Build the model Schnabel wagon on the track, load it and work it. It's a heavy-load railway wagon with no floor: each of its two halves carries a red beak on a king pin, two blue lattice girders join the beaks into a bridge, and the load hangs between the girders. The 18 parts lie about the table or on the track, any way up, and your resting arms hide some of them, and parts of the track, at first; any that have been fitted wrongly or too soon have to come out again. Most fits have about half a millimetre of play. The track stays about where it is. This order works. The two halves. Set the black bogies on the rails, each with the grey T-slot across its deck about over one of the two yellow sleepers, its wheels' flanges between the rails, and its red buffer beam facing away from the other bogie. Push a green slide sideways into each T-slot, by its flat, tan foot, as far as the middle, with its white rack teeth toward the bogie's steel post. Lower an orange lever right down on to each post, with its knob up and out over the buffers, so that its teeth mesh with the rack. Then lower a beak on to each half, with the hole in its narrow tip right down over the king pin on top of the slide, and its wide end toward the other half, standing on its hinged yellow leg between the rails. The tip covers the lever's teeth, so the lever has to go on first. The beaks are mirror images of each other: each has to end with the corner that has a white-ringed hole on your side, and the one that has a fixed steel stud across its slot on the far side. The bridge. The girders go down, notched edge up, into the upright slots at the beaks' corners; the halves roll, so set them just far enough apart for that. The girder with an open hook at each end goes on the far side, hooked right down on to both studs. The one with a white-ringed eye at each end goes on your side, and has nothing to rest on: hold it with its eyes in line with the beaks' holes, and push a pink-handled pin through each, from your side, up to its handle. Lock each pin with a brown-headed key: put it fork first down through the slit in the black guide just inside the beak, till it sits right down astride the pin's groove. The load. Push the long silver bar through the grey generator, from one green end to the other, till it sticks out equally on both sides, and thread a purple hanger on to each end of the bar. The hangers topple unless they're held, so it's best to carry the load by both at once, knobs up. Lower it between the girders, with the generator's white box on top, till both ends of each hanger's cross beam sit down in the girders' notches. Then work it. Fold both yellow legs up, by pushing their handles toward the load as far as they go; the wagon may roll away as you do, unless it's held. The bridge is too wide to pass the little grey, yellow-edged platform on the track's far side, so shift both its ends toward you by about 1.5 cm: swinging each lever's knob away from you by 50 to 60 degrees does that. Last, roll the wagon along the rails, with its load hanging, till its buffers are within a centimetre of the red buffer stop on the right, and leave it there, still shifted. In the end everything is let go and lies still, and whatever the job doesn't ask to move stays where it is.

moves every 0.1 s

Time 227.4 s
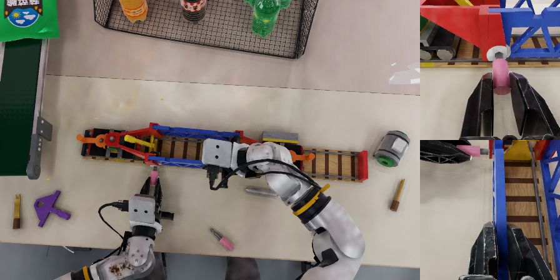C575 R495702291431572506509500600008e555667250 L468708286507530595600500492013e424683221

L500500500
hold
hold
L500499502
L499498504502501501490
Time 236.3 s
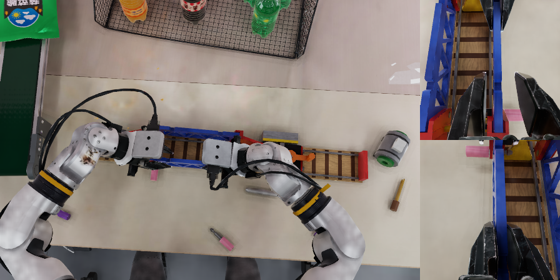C575 R496702291431572506508500600008e555667250 L480696292572569494492500400024e425657254

L507513501
L503510501
L503508501
L503508500
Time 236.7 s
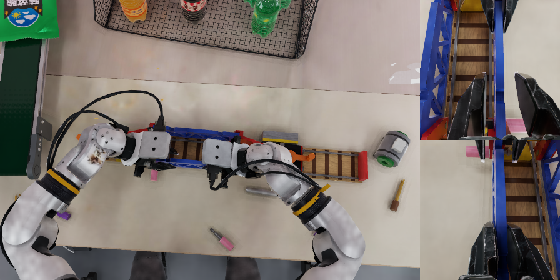C575 R496702291431572506508500600008e555667250 L482698292572569493492499400024e426658255

L503508500
L503508500
L504510499
L503509499
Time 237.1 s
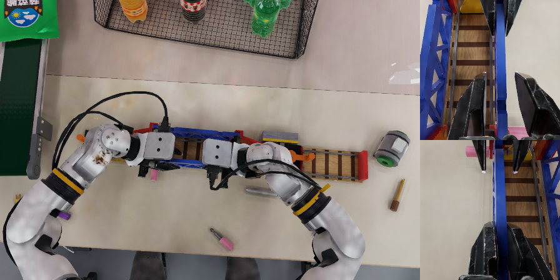C575 R496702291431572506508500600008e555667250 L484699292572569494492499400024e427659256

L500507499
L498506499
L498505499500500501476
L498505499500500501476
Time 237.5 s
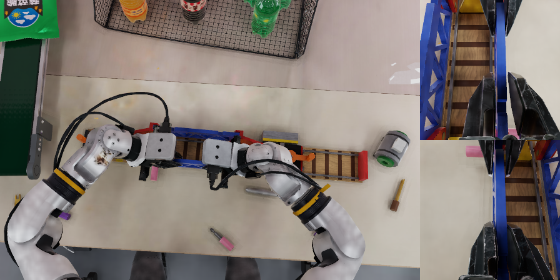C575 R496702291431572506508500600008e555667250 L484700292572569494492499400009e428659256

L499505499500501501489
L499504500500500501493
L498504500499500501493
L499504500499500501493
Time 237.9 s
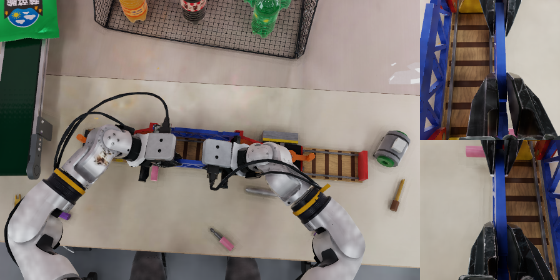C575 R496702291431572506508500600008e555667250 L484700292572569493491500400008e428659256

L499503499
L499503499
L499503499
L499503500
L499504500
L499504500
L499503499
L499503499
R500499500500500500514 L499503499
R500500500500500500514 L499504500
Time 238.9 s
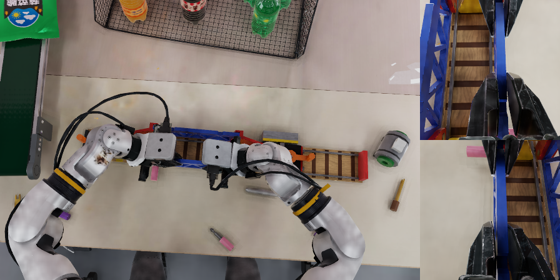C575 R495702291431572505508500600015e555667250 L484700292572569493491499400008e428659256

R500500501501500500511 L499504500
L499503500
L499503499
L499503499
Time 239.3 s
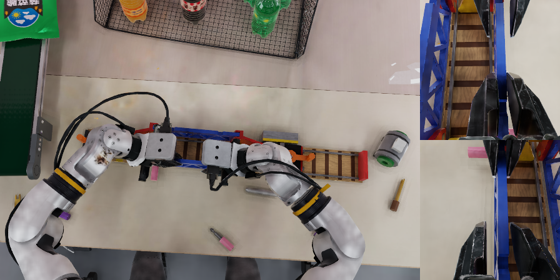C575 R495702291431572505508500600021e556666250 L484700292572569493491499400008e428659256

L499503499
R510490499 L499503499
R520480499 L499503499
R525473497 L499503499
R523471496 L499503500
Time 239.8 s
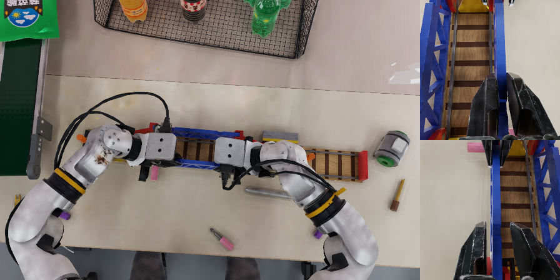C575 R503697291432573507509499600021e559663248 L484700292572569493491499400008e428659256

R514479497 L499503499
R504489498 L499503499
R499495499 L499503499
R500497500 L499503500
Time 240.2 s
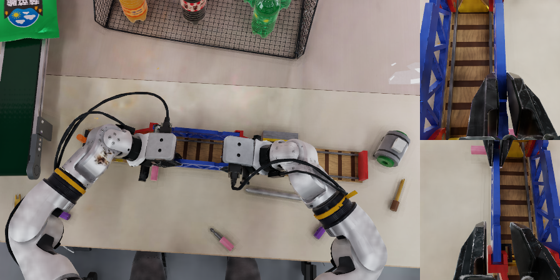C575 R505693290431572506508499600021e561661247 L484700292572569493491499400008e428659256

R500497500 L499503499
R500498500 L499503499
L499502499
L499503500
L499503499
R500495492499500502510 L499503499
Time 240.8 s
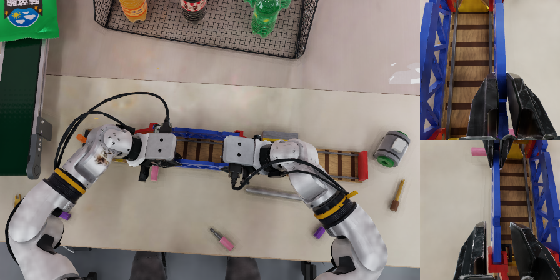C575 R505692290431572506508500600023e562661246 L484700292572569493491499400008e428659256

R499491484499500505510 L499502499
R498500468498503510505 L499503499
R496509457499505514500 L499503500
R497512445501510518500 L499502500
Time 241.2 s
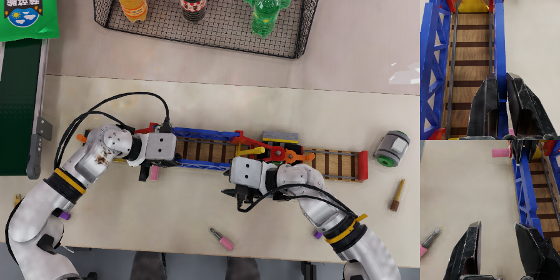C575 R506696278424564507514505599030e567662234 L484700292572569493491499400008e428659256

R499508441503515520500 L499503499
R506502439506522518500 L499502499
R512495442509527515500 L499502499
R516492453511528507500 L499503499
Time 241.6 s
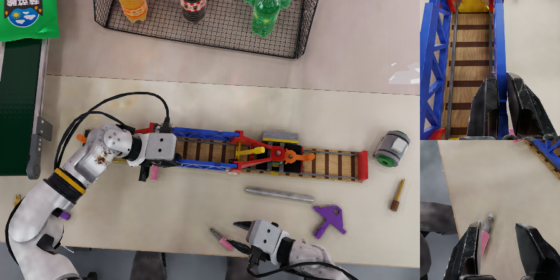C575 R511702253421552532543511590030e572657205 L484700292572569493491499400008e428659256

R518494464511526501500 L499503500
R511504479510519498500 L499503500
R505517485506513497500 L498503499
R498522490502507497500 L499502499
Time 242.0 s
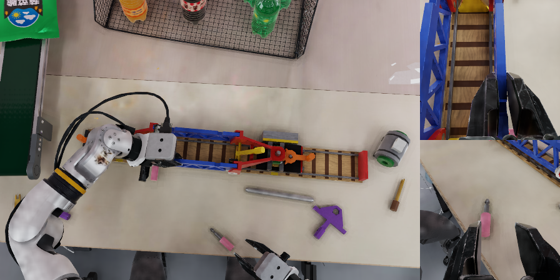C575 R515702249431548555562499578030e568652191 L484700292572569493491499400008e428659256

R495523489497503498500 L499502499
R495516490496500500500 L499503499
R496511488495500501500 L498503500
R497507487495500501500 L499502500
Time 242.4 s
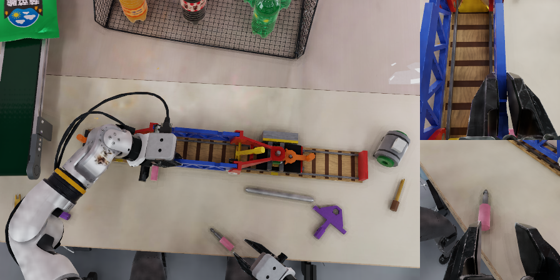C575 R515707249434549557564496577030e567657190 L484700292572569493491499400008e428659256

R496504489496500501500 L499502499
R496504489496500501500 L499502499
R496503489496500501500 L499503499
R497502492497500501500 L499503500
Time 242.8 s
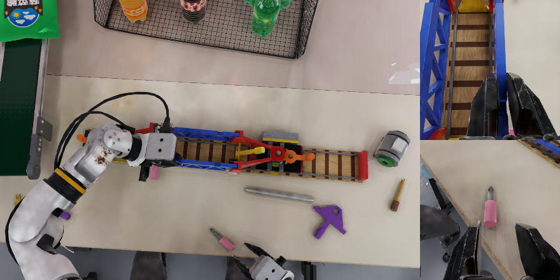C575 R515708247434550556564498577030e566656189 L484700292572569493491499400008e428659256

R497500495 L498502500
R498500498 L498502499
R499500499 L499502499
L499502499
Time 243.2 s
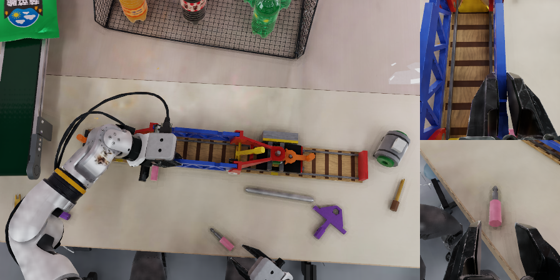C575 R514708246433550555564500577030e566657189 L484700292572569493491499400008e428659256

L498502500
L499503499
R493508505497502496500 L499502499
R487514510494504492500 L499502500
R488513508495503492500 L498503499
R492511502496502495500 L498502500
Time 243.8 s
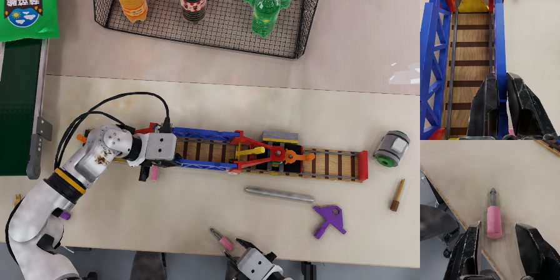C575 R511711249439557555567499575030e566662191 L484700292572569493491499400008e428659256

R495509501498500498500 L499502499
R494506504 L499502499
R494506504 L499502499
R497506502 L499502500
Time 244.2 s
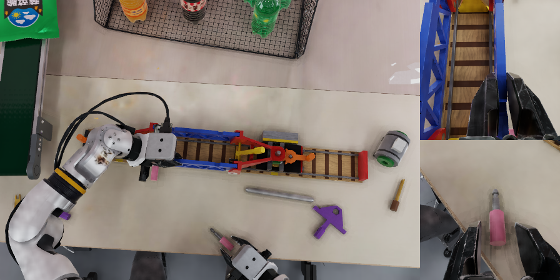C575 R509713250439557555567499574030e565665192 L484700292572569493491499400008e428659256

R499504500 L498502500
R501502499499500499470 L498503499
R501501500500500499470 L499502499
R500501500500500499484 L499502499
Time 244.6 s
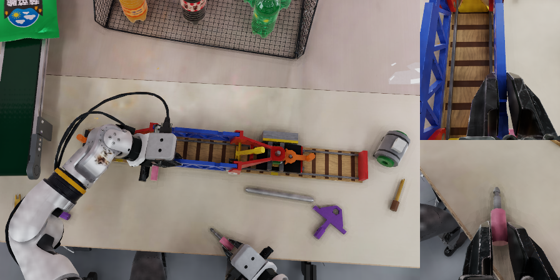C575 R508714250440558555567499574013e565666192 L484700292572569493491499400008e428659256

R500500500500500500488 L498502499
R500500500500500500488 L498503499
R500500500500500500488 L499502499
R500488500 L498502500
R500475500 L498502499
R500477501 L499502499
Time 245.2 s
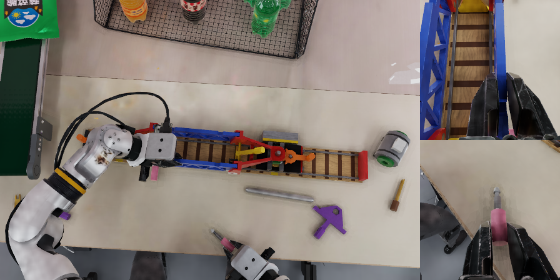C575 R509710250440559554566498575014e565664192 L484700292572569493491499400008e428659256

R499486502 L499502499
R499496502 L498502500
R499498501 L498502500
L499502499
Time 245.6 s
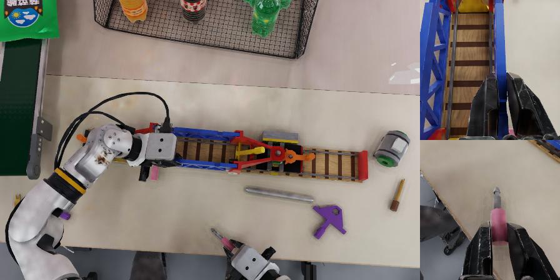C575 R509708250440559555567498575014e566662192 L484700292572569493491499400008e428659256

R499498501 L499502499
R499498501 L499502499
L498502500
L498502500
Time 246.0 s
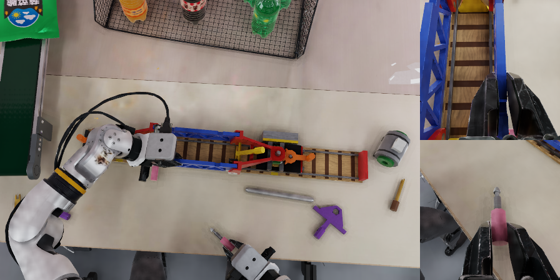C575 R509708250440558555567499574014e566663192 L484700292572569493491499400008e428659256

L499502499
L499502499
R501498507501505503490 L499502499
R501497513501510505490 L499502500
R503497519501518509490 L498502500
R505499521500522510490 L498502500
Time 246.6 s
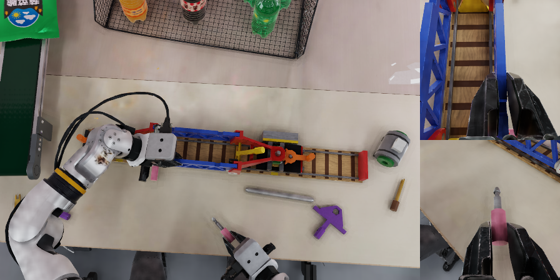C575 R509706255443553563575501567014e564666191 L484700292572569493491499400008e428659256

R506500521499527514490 L499502499
R507500521498529517490 L499502499
R506502520496531519490 L499502499
R505504519494530519490 L499502499
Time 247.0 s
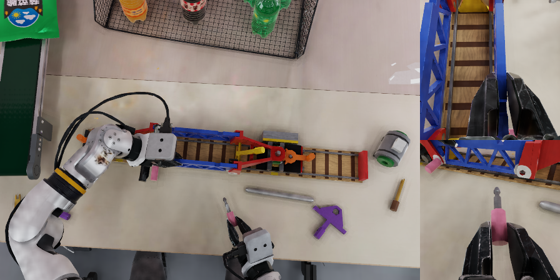C575 R511704264462542582593522531014e553675186 L484700292572569493491499400008e428659256

R502505519493526518490 L498502500
R500508518492523518490 L498502500
R497510517492517515490 L498502499
R495510516492513513490e482518514 L499502499
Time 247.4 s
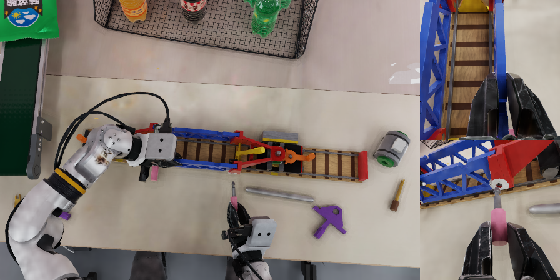C575 R512705272478541589591542503014e542683187 L484700292572569493491499400008e428659256

R494509513493509509490 L499502499
R494508509494506507490 L498502500
R495506503495503504490 L498502500
R496504500497500502490 L499502499
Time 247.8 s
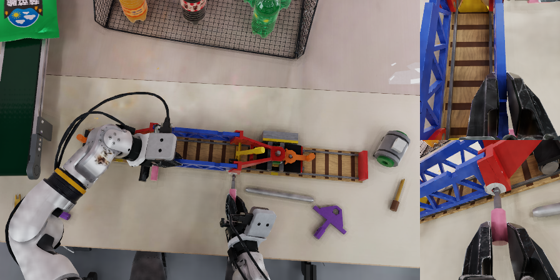C575 R512707275482544588587549493014e539687191 L484700292572569493491499400008e428659256

R496503499 L499502499
R497501500 L499502499
R497501499 L498502500
R497502499 L498502500
R497501499 L498502499
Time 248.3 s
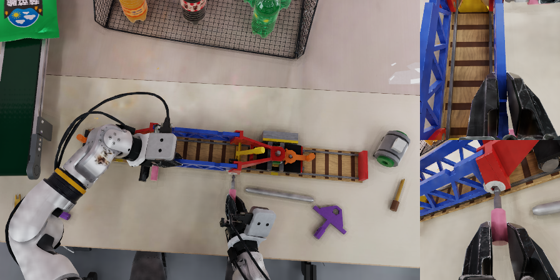C575 R512707275482545588587549493014e539687191 L484700292572569493491499400008e428659256

R497501499 L499502499
R498500500 L499502499
L498502500
L498502500
L498502500
L499502499
R499501500501500500490 L499502499
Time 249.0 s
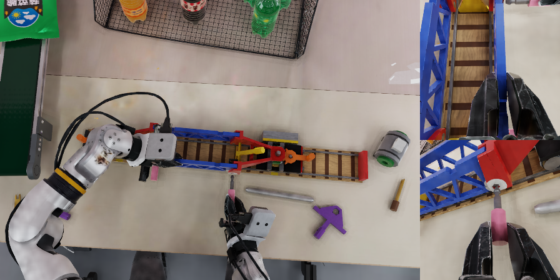C575 R511708275481545587587549493014e539687191 L484700292572569493491499400008e428659256

R499502501502499500490 L499502499
L499502500
L498502500
L498502500
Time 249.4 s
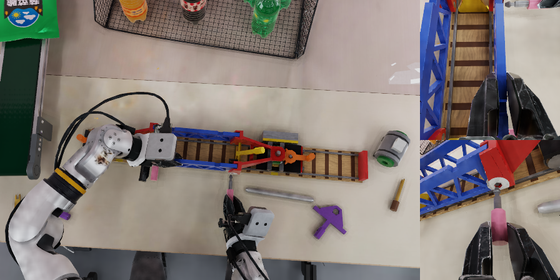C575 R510708275480544588587550495014e539687191 L484700292572569493491499400008e428659256

L499502499
L499502499
L499502499
L498502500
L498502500
R500500502 L499502499
R500500504 L499502499
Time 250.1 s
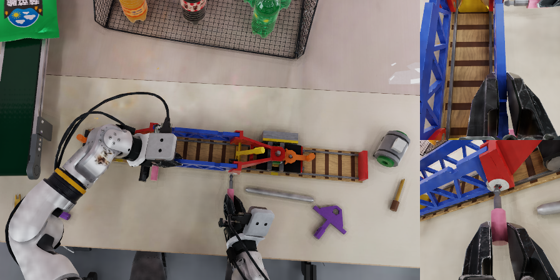C575 R510708276480543588587549495014e539687192 L484700292572569493491499400008e428659256

R500500504 L499502499
R501501504 L498502500
R501501505 L498502500
R500500505 L498502499
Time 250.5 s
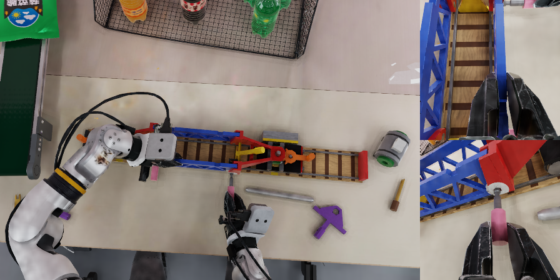C575 R511708277481543588587548495014e539688193 L484700292572569493491499400008e428659256

R500500506 L499502499
R500499508 L499502499
R500499508 L498502500
R500499508 L498502500
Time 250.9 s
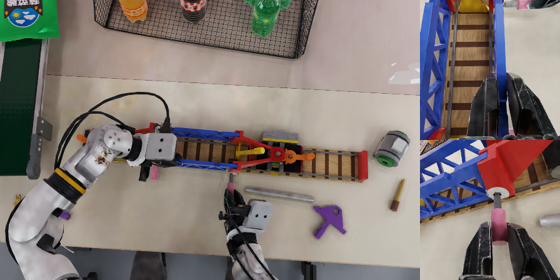C575 R511708279480544588587548496014e539689195 L484700292572569493491499400008e428659256

R501499509 L498502499
R501499508 L499502499
R501499508 L499502499
R501498508 L498502500
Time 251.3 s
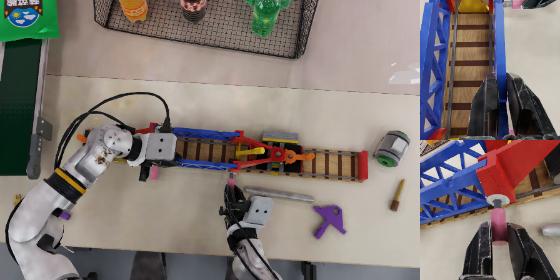C575 R511708281480544588587548495014e539690197 L484700292572569493491499400008e428659256

R501499508 L498502500
R500500500 L498502499
R500500500500500500490 L499502499
L499502499
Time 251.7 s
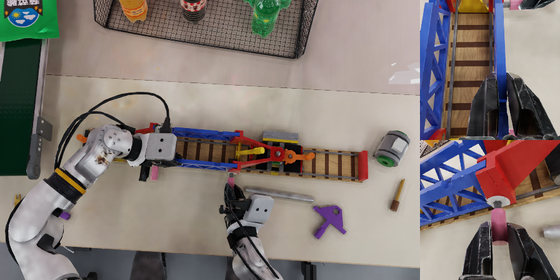C575 R511708282480544588587549495014e539690198 L485700292572569493491500400008e428659256

L498502499
R499498503 L499502499
R498497505500500501490 L499502499
R498499505 L498502499
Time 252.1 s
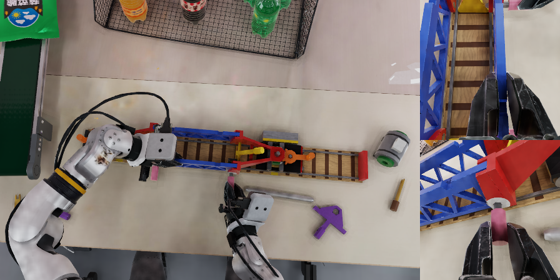C575 R511708283481544587587548495014e539691199 L485700292572569493491500400008e428659256

R499500504 L498502499
R501500504 L498502499
R502500503 L498502499
R502499503 L498502500
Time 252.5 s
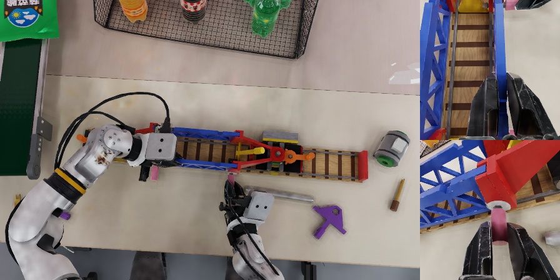C575 R511708283480544588587549495014e539691199 L485700292572569493491499400008e428659256

R502497503 L498502499
R501496503 L498502499
R500496503 L499502499
R499497504 L498502499
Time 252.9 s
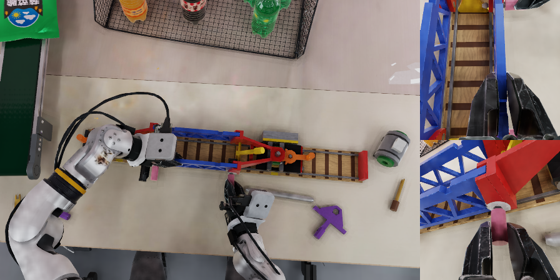C575 R511708284480545587587549495014e539691200 L485700292572569493491499400008e428659256

R498497505 L498502499
R499499505 L498502499
R500500505 L498502499
R500500500500500500490 L499502499
